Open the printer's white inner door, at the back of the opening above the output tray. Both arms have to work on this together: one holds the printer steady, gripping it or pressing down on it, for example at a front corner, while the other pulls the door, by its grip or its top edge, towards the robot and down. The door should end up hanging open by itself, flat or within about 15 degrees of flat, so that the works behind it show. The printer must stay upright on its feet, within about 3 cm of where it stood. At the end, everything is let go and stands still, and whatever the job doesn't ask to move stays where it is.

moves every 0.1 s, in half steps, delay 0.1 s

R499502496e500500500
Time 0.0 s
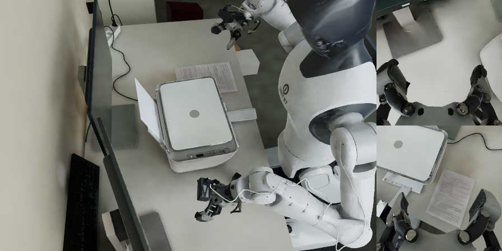C555 R526751538430558459450500587121e634753539 L501776363419558503502497600121e624763338

R495504484496496501500e503498501
R491508468489492502500e504494502
R487512451482488502500e507492503
R486518438476486504500e508490502
R488520427471486503500e513488501
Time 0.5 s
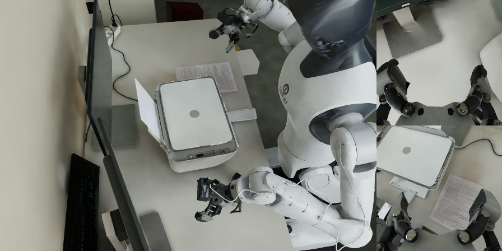C555 R524752531431552450445507583121e635752539 L501776363419558503502497600121e624763338

R492524419467486500500e514486503
R497522411462486501500e514484503
R503522405457486500500e517482503
R508520406451488498500e517480503
R514518412446492495500e517478503
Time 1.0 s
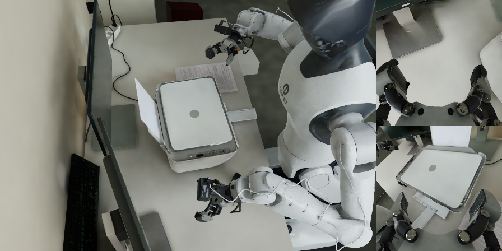C555 R522755509436528428435532569121e639748539 L501776363419558503502497600121e624763338

R520518420445496493500e518478502
R524514427443500490500e518476502
R526516438442504485500e518474502
R529516450441508483500e518474502
R531520463442514481500e518474502
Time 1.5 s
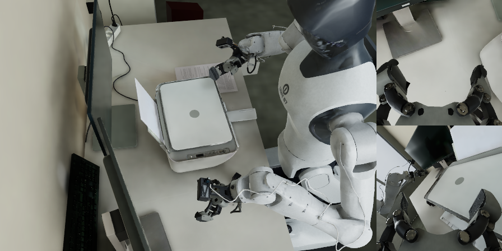C555 R526758491436492424439565545121e643742540 L501776363419558503502497600121e624763338

R531526475445518478500e517472501
R535532484449520476500e516474502
R536536493452522474500e516474502
R538540499456522474500e513474501
R538544504461522473500e513476501
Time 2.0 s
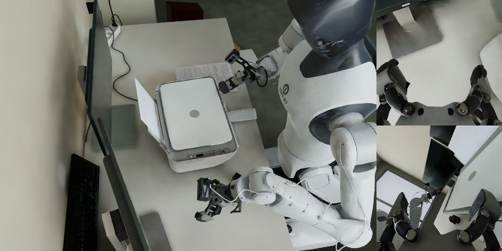C555 R533763488420474446459590517121e647736540 L501776363419558503502497600121e624763338

R539546505465522473500e512478500
R539542508472520475500e510480501
R536538508476518478500e508482502
R530532506481514482500e506486501
R524526504487510487500e504490499
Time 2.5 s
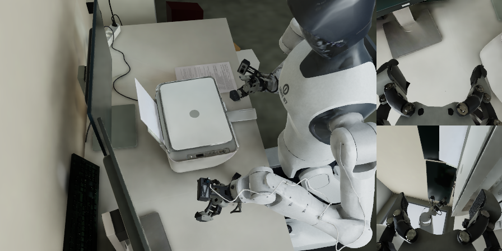C555 R542773490407480469480598498121e650731540 L501776363419558503502497600121e624763338

R516516502493506493500e503494501
R507506500e501496502
hold
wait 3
R497504492 L503502512500504500487
R494506487 L508502523500510500487
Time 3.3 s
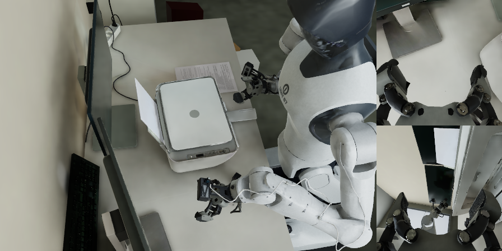C555 R545776491405483474484599494121e650731540 L501776363419558504502497600118e624763338

R490508485 L511504531500514500491
R490508485501502502500 L510504527500512500500
R493506486 L510504527500510500477
R493506490 L511504528500512500477
R493504490 L512504530500512500486
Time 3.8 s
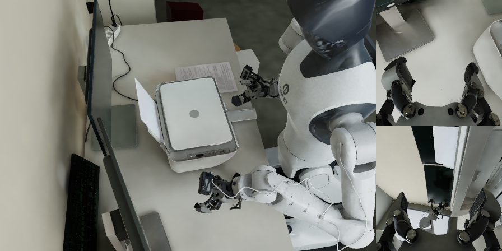C555 R543778487405483475484598494121e650734537 L503777370419558512512497599093e626762337

R493504490 L513504527498512501500
R493504490 L512504530498512501500
R493506490 L512504530500512500500
R496504491501500502500 L510502522500510500500
R496504491 L511502521500510500477
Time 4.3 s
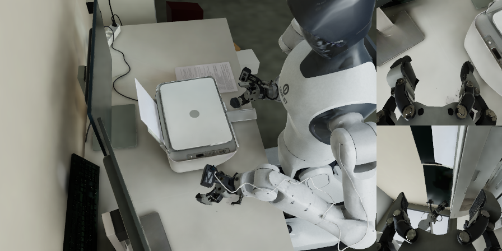C555 R541778485405482475483598494121e650737536 L506778377421557520522498597085e627762337

R495504492 L512502526500512500477
R495504492498502501500 L514504529500512500486
R493504490 L513502527500512500500
R493506490 L514502529500512500500
R492504491 L513502527500512500500
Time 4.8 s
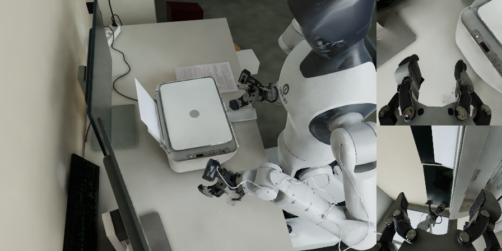C555 R540779483405481476482598494121e650740533 L508778383423557527532498595063e628761336

R496504493 L511504524500510500500
R496502493 L510502522500510500477
R495504492 L514502525500512500477
R493504490 L516500528498512501486
R493504490501500502500 L516502528498512501500
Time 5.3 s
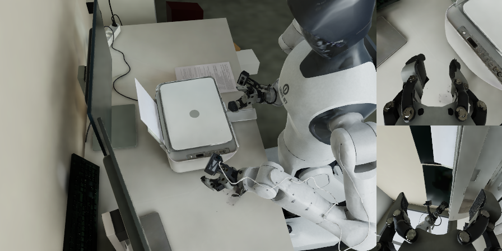C555 R539780482405481476482598494121e650742532 L511779389426557535541498591041e628760335

R495504492 L514502529500512500500
R493504493 L514502529499512498500
R496504493 L513500523500510500500
R495502492 L511498521500510500477
R495504492 L514500525500510500477
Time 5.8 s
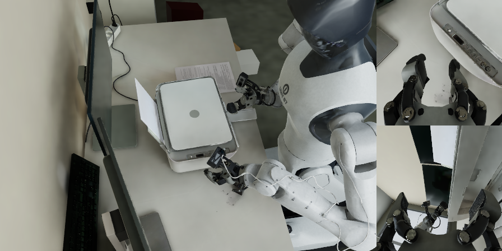C555 R537781480405481476482598494121e649744531 L515779396429557541550499587036e628760334

R493504493501500502500 L516500528500512500486
R493504493 L516500528500512500500
R492504491 L515498526498512501500
R493504490 L515498526498514501500
R496502493 L511500521500510500500
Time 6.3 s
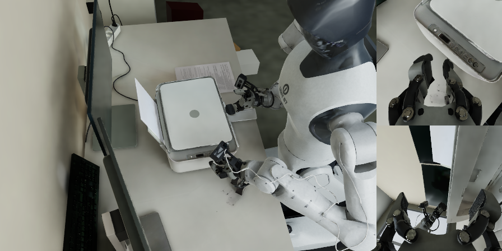C555 R536782479405480476481598495121e649746529 L518779402434558548558499581018e628759333

R496502493 L511500521500508500482
R493502493501502502500 L515498523500512500482
R493502493 L518498527501514502493
R492504495e489510505 L516498525498512501500
R494504494e488510508 L516500525500512500500
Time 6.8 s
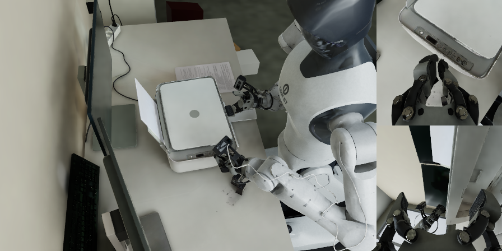C555 R534782477405480477480598495121e648748527 L522779408439557554566499575000e627759333

R493502490 L515498526500512500500
R494502494 L512500518500508500500
R494502494 L513498520500510500500
R494502494 L516498525500512500500
R492502495 L516498525498512501500
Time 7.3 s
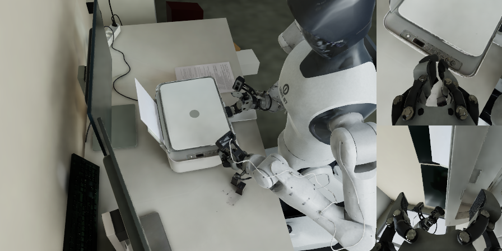C555 R533782476405480477480598495121e647750528 L526779414444558560573499569000e625759333

R492502495 L519498526498512501500
R493504493498500501500 L519498526501512502500
R493502493 L516498525501512502500
R494502494 L512498518500510500500
R492502495 L512500518500510500500
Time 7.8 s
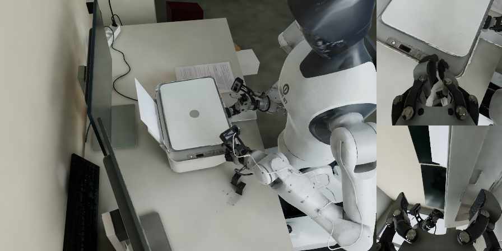C555 R531783475405479477479598495121e645752527 L530779420450557565579500561000e624759333

R490502495 L516502521500510500500
R487502494 L518504524500512500500
R487502494501500502500 L518502524498512501500
R481502493 L512506518500508500500
R474500493 L509510513500506500500
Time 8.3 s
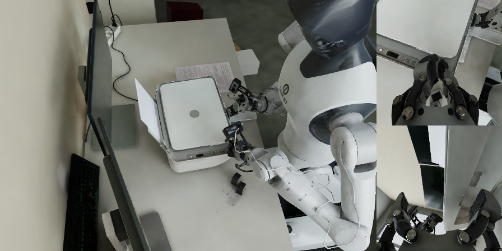C555 R528783474405479477479598495121e644754526 L534779425456557569585500553000e622760333

R470498494 L507512510500506500500
R470498494 L507512510
R478500493 L504508507500504500500
R478502493 L506510506
R476504492e478516503 L502514503
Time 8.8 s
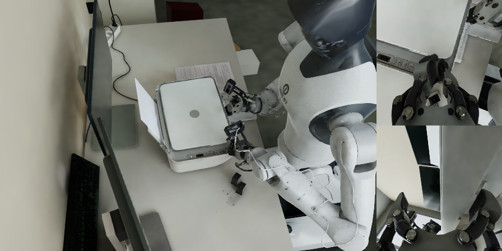C555 R522783473405478477479598495121e640758525 L536782427459557571587500550000e622760333

R478502495 L503514501
R482502495 L506512498
R488506496 L507514496
R493508497 L506516494
R496514498501500497500 L504514495
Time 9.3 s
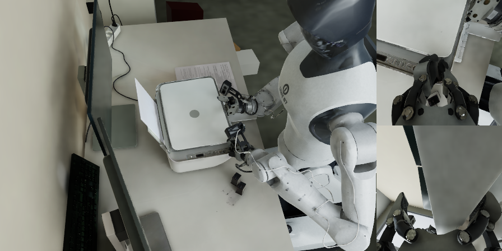C555 R518784472405478477479598495121e637761525 L536783427459556572587501549000e623760333

R496516498 L504514495
R502516499502500492500 L504514495
R506516501502500489500 L504514495
R510518501503500486500 L504514495
R510516501503500486500 L504514495
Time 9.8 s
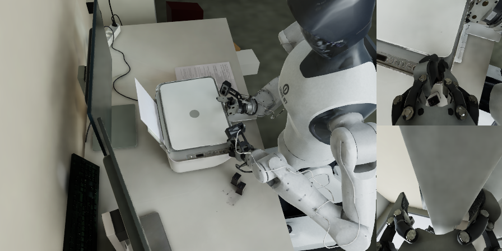C555 R518785472404481477482598496119e637760526 L536783427459556572587501549000e624760333

R510516501503500486500 L504514495
R509518503506500487500 L504514495
R509518503506500487500 L504514495
R508518505504500488500 L504514495
R507518503504500488500 L504514495
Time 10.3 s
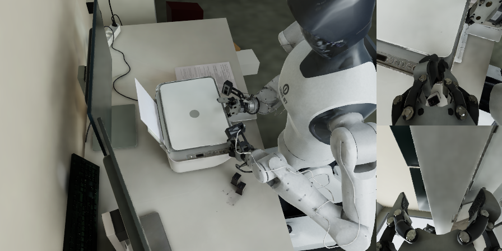C555 R520787472403491477492600498119e639757528 L536783427459556572587501549000e624760333

R505518504504500488500 L504514495
R505518504502500489500 L504514495
R504518502502500489500 L504514495
R512514504503500493500 L504514495
R522508507502500499500 L504514495
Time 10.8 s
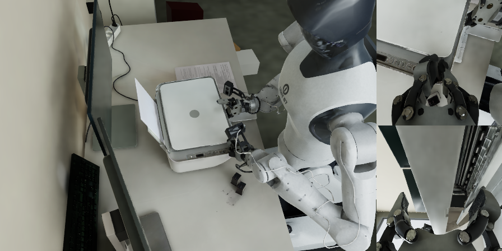C555 R522791472403500477500600500120e641755529 L536783427459556572587501549000e624760333

R529500507 L504514495
R529500507 L504514495
R523498506 L504514495
R518488505499500503500 L504514495
R516478506 L504514495
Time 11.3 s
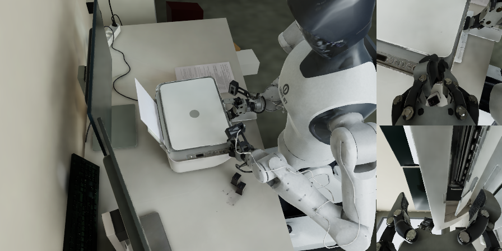C555 R528791473403500476500600500120e644751530 L536783427459556572587501549000e624760333

R513480506499502503500 L504514495
R504478502501502504500 L504514495
R497474499 L504514495
R494476499499500503500 L504514495
R486480500 L504514495
